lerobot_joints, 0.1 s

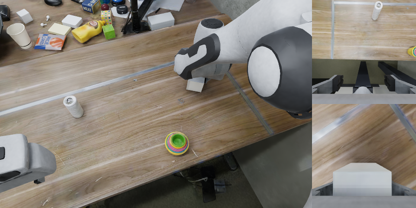R joints -8 37 -2 -111 2 149 68, 611 -351 51, 1 0 -100, -55 -83 -1, 65. L joints 0 -38 1 -159 0 120 45, 325 251 299, -3 -1 -100, 1 -100 1, 78. Camera 152 7 752, 49 -18 -85, -35 -94 0
{"right_j1.pos": -7.7, "right_j2.pos": 37.1, "right_j3.pos": -1.6, "right_j4.pos": -111.1, "right_j5.pos": 2.0, "right_j6.pos": 148.8, "right_j7.pos": 67.8, "right_grip.pos": 84, "left_j1.pos": -0.3, "left_j2.pos": -37.6, "left_j3.pos": 0.8, "left_j4.pos": -158.9, "left_j5.pos": -0.5, "left_j6.pos": 119.7, "left_j7.pos": 44.7, "left_grip.pos": 100}

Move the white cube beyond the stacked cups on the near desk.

{"right_j1.pos": -6.2, "right_j2.pos": 32.9, "right_j3.pos": 0.1, "right_j4.pos": -110.6, "right_j5.pos": -0.2, "right_j6.pos": 143.3, "right_j7.pos": 63.0, "right_grip.pos": 77, "left_j1.pos": -0.3, "left_j2.pos": -37.6, "left_j3.pos": 0.8, "left_j4.pos": -158.9, "left_j5.pos": -0.5, "left_j6.pos": 119.7, "left_j7.pos": 44.7, "left_grip.pos": 100}
